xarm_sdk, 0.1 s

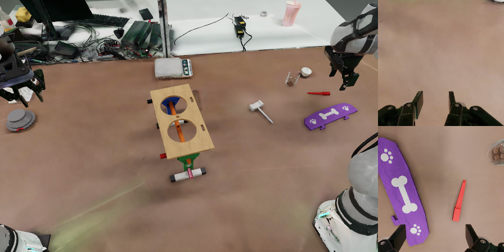R 549 -738 120, 1 -4 -100, 100 4 0, 87. L 386 442 305, 0 0 -100, -41 91 0, 42. Camera -202 3 857, 62 -6 -79, -10 -99 0
right.set_servo_cartesian([548.8, -737.9, 119.6, 179.8, 2.5, 92.1])
right.set_gripper_position(845)
left.set_servo_cartesian([385.9, 442.0, 304.9, -180.0, 0.1, -155.6])
left.set_gripper_position(407)

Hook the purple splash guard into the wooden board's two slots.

right.set_servo_cartesian([494.5, -706.8, 141.6, 180.4, 0.7, 100.6])
right.set_gripper_position(847)
left.set_servo_cartesian([386.0, 441.9, 305.1, -180.0, 0.1, -155.6])
left.set_gripper_position(404)
